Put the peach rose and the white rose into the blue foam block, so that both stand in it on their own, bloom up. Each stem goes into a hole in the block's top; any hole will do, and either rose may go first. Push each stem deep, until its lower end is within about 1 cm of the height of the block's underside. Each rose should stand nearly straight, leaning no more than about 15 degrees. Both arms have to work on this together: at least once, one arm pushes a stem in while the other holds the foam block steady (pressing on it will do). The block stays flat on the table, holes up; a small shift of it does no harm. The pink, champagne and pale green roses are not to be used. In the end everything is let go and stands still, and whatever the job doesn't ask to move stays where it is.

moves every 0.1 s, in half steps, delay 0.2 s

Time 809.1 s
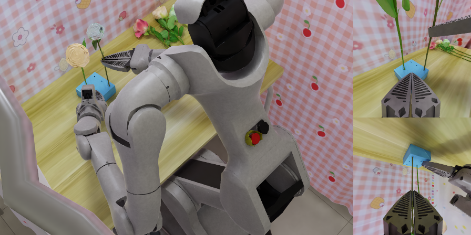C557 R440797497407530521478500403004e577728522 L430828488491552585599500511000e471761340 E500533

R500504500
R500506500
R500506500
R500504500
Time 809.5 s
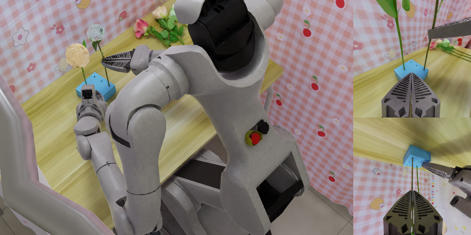C557 R440798497407530521478500403004e576728522 L430828488491552585599500511000e471761340 E500533

R500504500
R500504500
R500504500
hold
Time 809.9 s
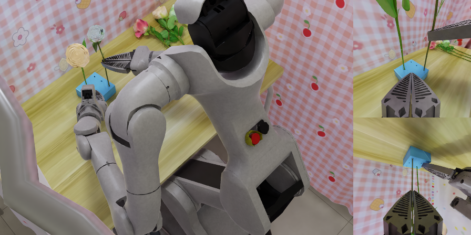C557 R440799497407530521478500403004e576729522 L430828488491552585599500511000e471761340 E500533

hold
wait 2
R500500500501500501540
R499500499501500501540
R500500500500502500535
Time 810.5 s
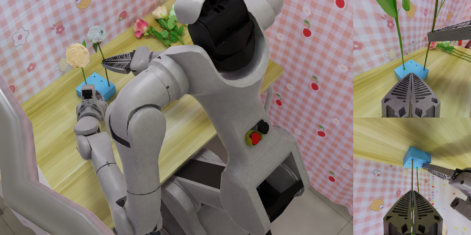C557 R440799497407529521478500402015e576729522 L430828488491552585599500511000e471761340 E500533

R500498500500500500512
R499500499500500500505
hold
hold
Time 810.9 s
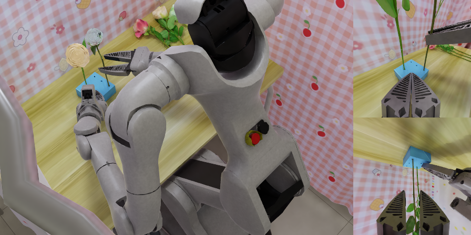C557 R439799497407529521478500403049e576730522 L430828488491552585599500511000e471761340 E500533

hold
R513498499 L501492496
R524496496 L503482492
R531496494 L500476489
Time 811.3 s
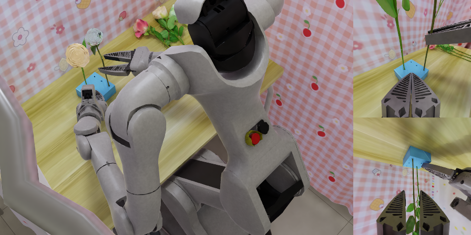C557 R440799497407529522477500403049e576729522 L430828488491552585599499511000e471761340 E500533

R530496496 L501476490
R535484493 L504468484
R542470492 L507460476
R537458497 L507458470
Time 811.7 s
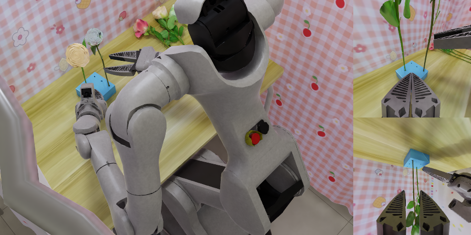C557 R446797495407529521478500403049e581727521 L430823486490552585599500512000e472760337 E500533

R527450501 L510460470
R523444500 L511462469
R523444500 L511462469
R513466504 L509476480
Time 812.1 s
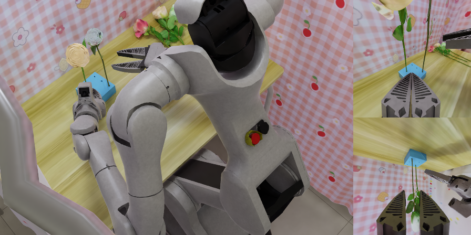C557 R453788493407529521477499403049e589721520 L430815480490552585599500512000e474757332 E500533

R501486507 L507492493
L504496499
L504496499
L504496499
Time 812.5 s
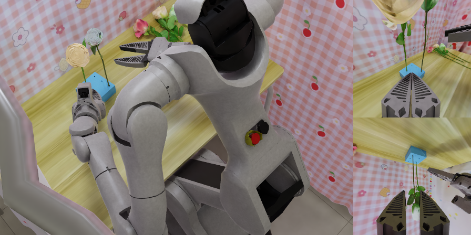C557 R455784494407529522477500403049e594717518 L431813478490552585599500512000e475755330 E500533

L503494500
L501496501
hold
hold
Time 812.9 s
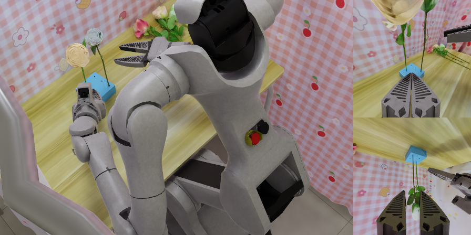C557 R455784494407529522477500403049e594717518 L431812478491552585599500511000e475755329 E500533

hold
hold
hold
hold
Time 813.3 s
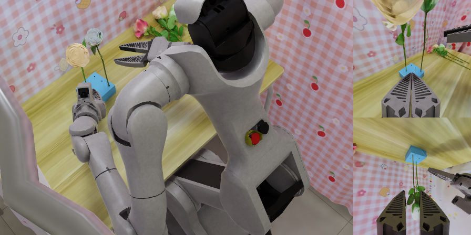C557 R454784493407529522477500403049e594717518 L432812478491552585599499511000e475755329 E500533

hold
hold
hold
hold
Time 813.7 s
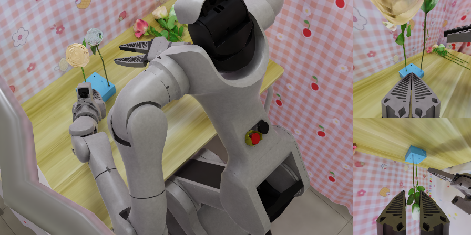C557 R454784493407529522477500403049e594717518 L432812478491552585599499511000e475755329 E500533

hold
hold
hold
hold
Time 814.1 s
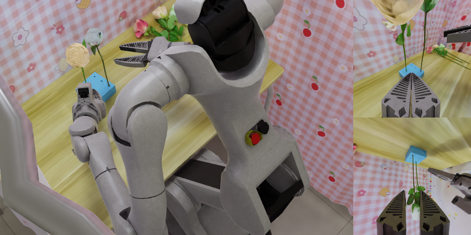C557 R454784493407529522477500403049e594717518 L432812478491552585599499511000e475755329 E500533

done
